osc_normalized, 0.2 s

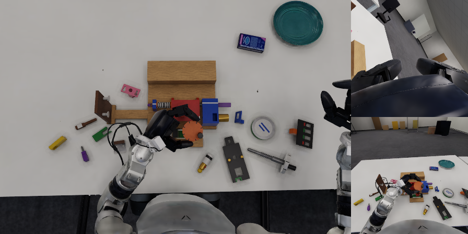R 317 -274 362, 58 82 -4, 46 -28 84, 21, tips -19 65 119, -19 102 118, -53 46 56. L 262 -20 160, -15 -95 -27, 94 -22 26, 54, tips 12 52 125, 16 122 124, 51 52 62. Camera 147 23 832, 22 1 -98, 3 -100 0

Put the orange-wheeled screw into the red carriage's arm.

[0.000, 0.000, 0.000, 0.000, 0.000, 0.000, 0.41, 0.000, 0.000, 0.000, 0.000, 0.000, 0.000, 0.000, 0.000, 0.000, 0.003, -0.004, -0.047, 0.019, 0.123, 0.041, 0.17, 0.000, 0.000, 0.000, 0.000, 0.000, 0.000, 0.000, 0.000, 0.000]
